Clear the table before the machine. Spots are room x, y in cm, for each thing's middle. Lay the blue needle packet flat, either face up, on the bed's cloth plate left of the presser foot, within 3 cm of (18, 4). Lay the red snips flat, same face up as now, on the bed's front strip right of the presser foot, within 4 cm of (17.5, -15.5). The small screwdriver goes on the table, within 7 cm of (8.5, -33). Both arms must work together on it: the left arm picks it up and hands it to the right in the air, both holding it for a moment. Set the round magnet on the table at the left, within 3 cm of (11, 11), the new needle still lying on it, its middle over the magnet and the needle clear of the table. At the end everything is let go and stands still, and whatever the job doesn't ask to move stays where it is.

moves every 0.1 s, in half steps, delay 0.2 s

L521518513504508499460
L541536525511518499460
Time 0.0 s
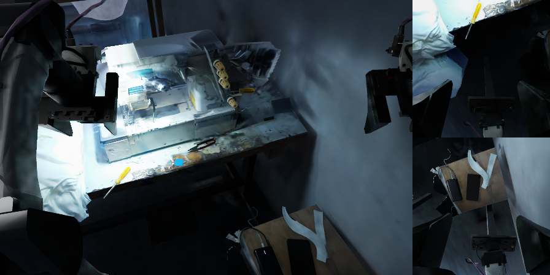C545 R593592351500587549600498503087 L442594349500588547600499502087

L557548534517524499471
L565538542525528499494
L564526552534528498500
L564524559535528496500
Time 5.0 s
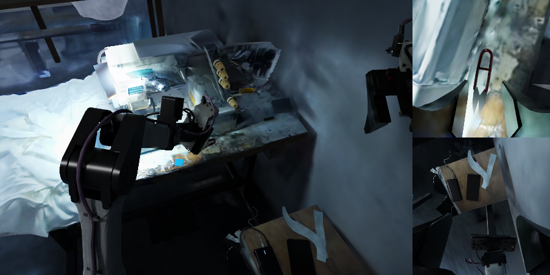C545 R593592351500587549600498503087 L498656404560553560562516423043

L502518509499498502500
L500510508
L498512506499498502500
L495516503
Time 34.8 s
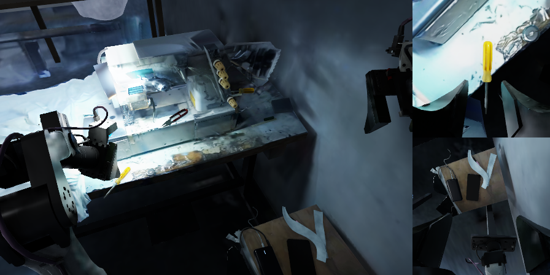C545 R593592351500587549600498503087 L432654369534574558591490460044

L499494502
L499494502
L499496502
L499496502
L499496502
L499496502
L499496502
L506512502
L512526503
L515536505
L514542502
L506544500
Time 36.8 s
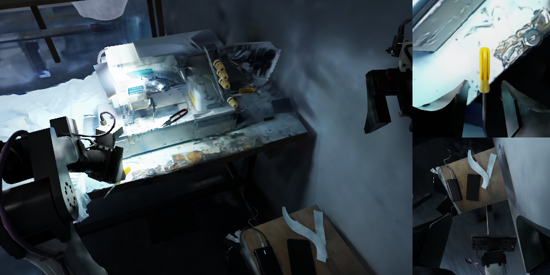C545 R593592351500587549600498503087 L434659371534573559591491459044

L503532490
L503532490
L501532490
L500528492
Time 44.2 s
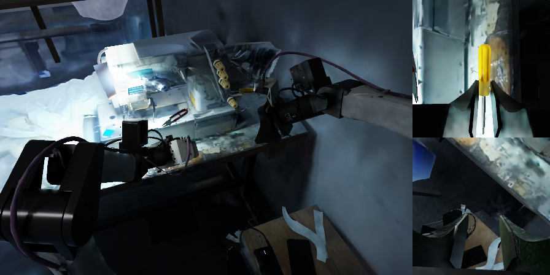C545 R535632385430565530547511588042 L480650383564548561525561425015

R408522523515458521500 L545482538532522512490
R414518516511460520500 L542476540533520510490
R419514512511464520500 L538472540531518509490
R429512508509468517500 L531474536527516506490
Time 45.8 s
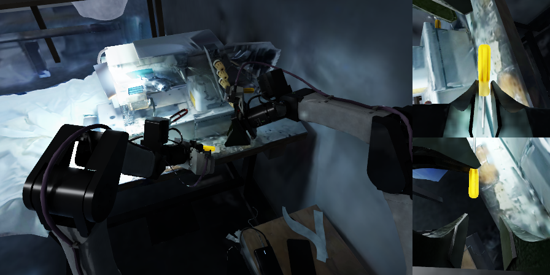C545 R514642391415552508515509598042 L496650388574543551494581441015

L507486525511500499490
L507486525511500499490
L506488521509500498490
L505492512
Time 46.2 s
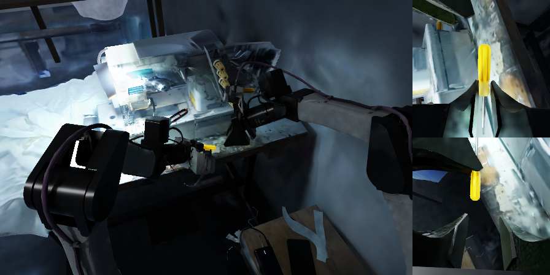C545 R513642391414551508514509599042 L496649389575542551493582443015

L503496505
hold
hold
hold
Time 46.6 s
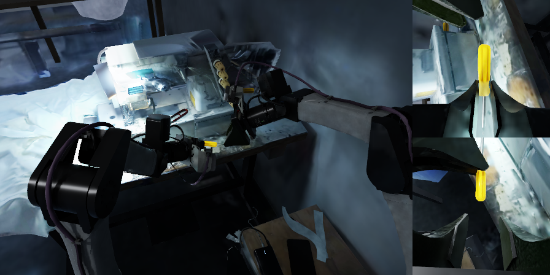C545 R513642391414551508514509599042 L497647391575540552494584446015

hold
R483508501
R468514501
R456516500
R455512497
R463506499501502498500
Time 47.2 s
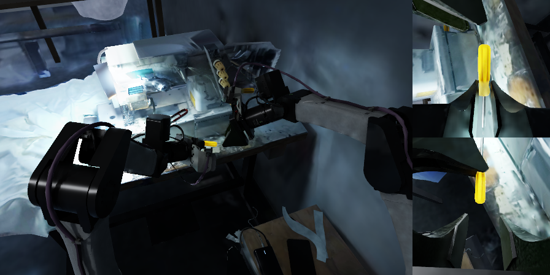C545 R511643391414551507513509599042 L497647391575539553494584446015

R473502507
R480502511
R483506508499506498500
R482508505498506499500
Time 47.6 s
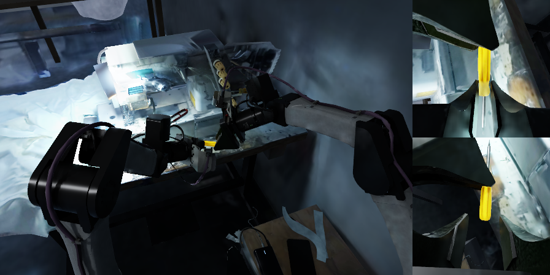C545 R505645390414551505511508599042 L497647391575539553494584446015

R480508504498506499500
R482506503498506499500
R486502504499506498500
R492498506499506498500
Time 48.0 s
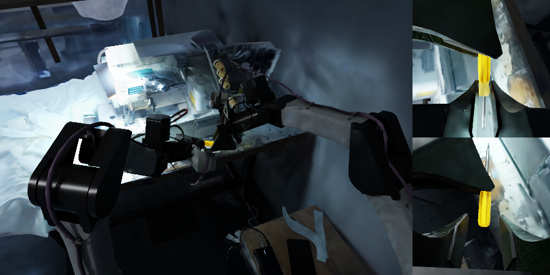C545 R503647390414551505511508599042 L497647391575539553494584446015

R494494507501506498500
R497498503499506498500
R499502502497506497500
hold
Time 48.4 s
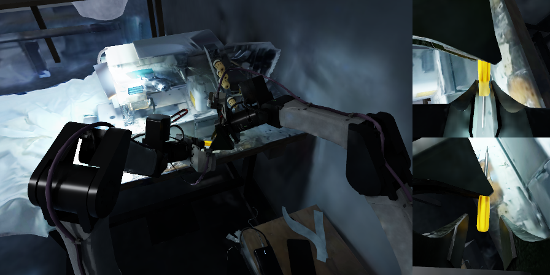C545 R502647391414551506511507599042 L497647391575539553494584446015

R498498501498504499465
R500500500498502499465
R500500500500500500480
R500500500500500500492
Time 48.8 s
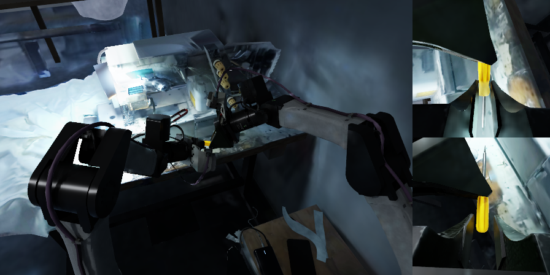C545 R502647391415551507514508599021 L497647391575539553494584446015

R500500500500500500492
R500500500500500500492
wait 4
L500500500499500502525
L500500500500500500525
L500500500500500500521
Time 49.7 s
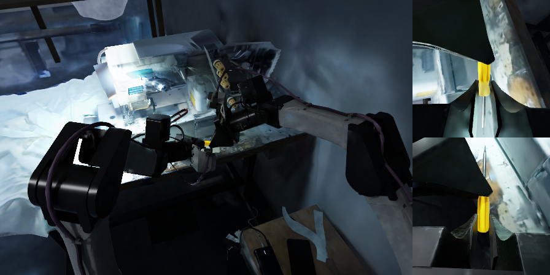C545 R502647391415551507514508599015 L497647391575540553494584446017

hold
hold
hold
hold
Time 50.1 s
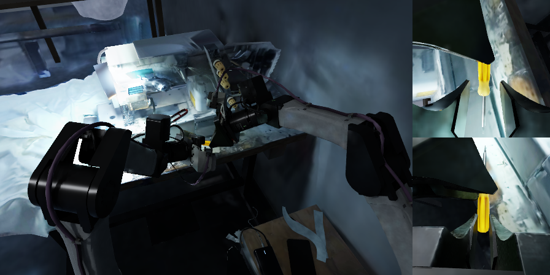C545 R502647391415552508514508599015 L497647391575540553494584446040

L475492484496498499500
L453482469494498498500
L433472453492498498500
L445468454495500496500
R526508512506494500490 L460478459490500491508
R551516526513490500490 L474500461479498486508
R575524537519486499490 L470514460470496483505
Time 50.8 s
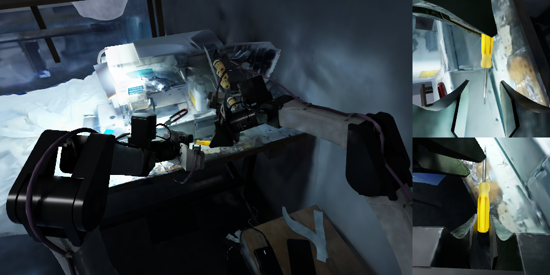C545 R502647391415552508514508599015 L488644389573540556496583445041

R570526531515488500490 L475508463474496484500
R581536530513486498490 L474500467474494482500
R581538524513482498490 L476496468475492480500
R586544521515478498490 L472496469471490479500
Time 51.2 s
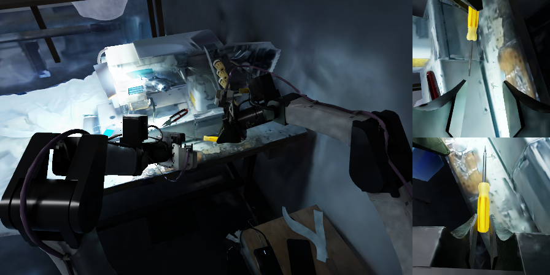C545 R509647397414550510511500599015 L484646387573543554501577436047

R568542510509482497490 L479492473477492481500
R571542513509482497490 L479492473475494480500
R573540513511480499490 L478490475475492478500
R582542520515478500490 L469488476471490477500
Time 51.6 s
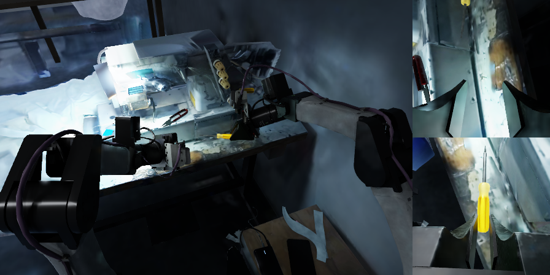C545 R519651403414551509505491599015 L479648384572545553510569428047

R568542518512482501490 L463488477466486473500
R550542515510486501490 L457490475461484470500
R522536502504488501490 L457496470456482466500
R507532496501490502490 L456502466452482465500
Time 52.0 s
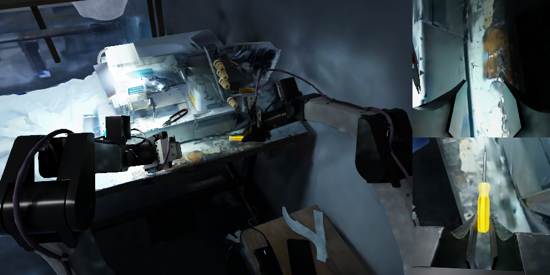C545 R530658407415551508499484599015 L473649383572546552521557421047

R503518490499490504490 L459508463448484464500
R503508490499492504490 L459516461444484463500
R503502490499494504490 L464522458446484463500
R503502490497494503490 L473520457450486464500
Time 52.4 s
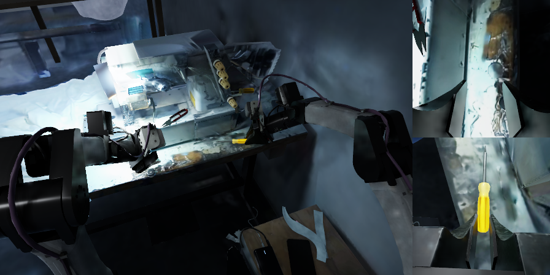C545 R532662409415552507497482598015 L463649382571547553536540416047

R503502490497494503490 L483516458455488468500
R503502488497494503490 L496506465468494474500
R505504489497496503490 L499504468472494475500
R507504492 L500502471474494476500
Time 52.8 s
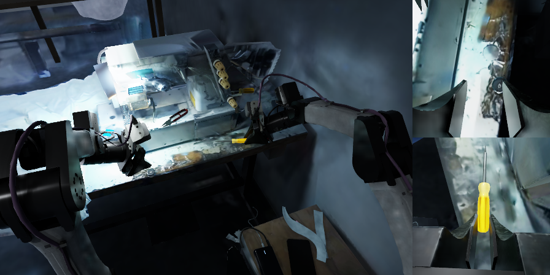C545 R532662409414551506496481598015 L456652380571549550547520414047

R504504493 L495504474476494476500
R504506493 L493502475475494478500
R504506493 L495502475475494478500
R504506493 L495500475476492476500
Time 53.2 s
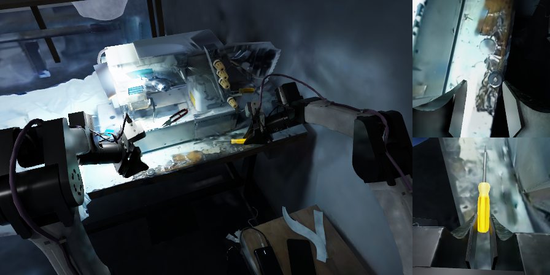C545 R531662408413550504494481598015 L454653378572550548551510414047

R504504495 L501500477481494480500
R502502499499502498522 L507498477485496481500
R502502499499502498522 L510496480488498484500
R504502501499502498518 L511496483490500485500
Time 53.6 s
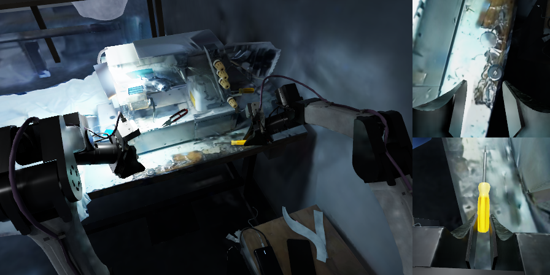C545 R531662407413549503494482598017 L451653378572551547554503416047

R506504500 L509496484490500485500
R506504500 L509494484492500485500
R504504499 L508496488493500488500
R504504499 L507496490495500490500
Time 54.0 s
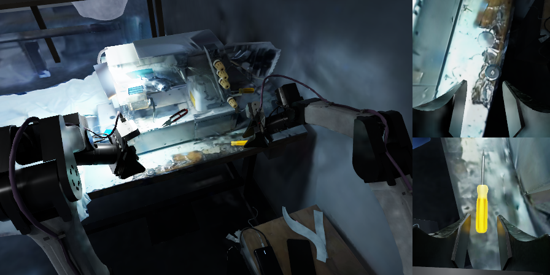C545 R531662408413548503493481598036 L452653377573550546554500416047

R504504499 L506498493497500495500
R504504499
R504504499
R504504499
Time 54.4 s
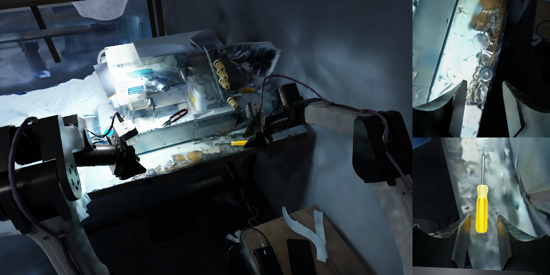C545 R531662408413548503493481598036 L453653375575548545554495416047

R504504499
R502504499
R502504499
R502502499
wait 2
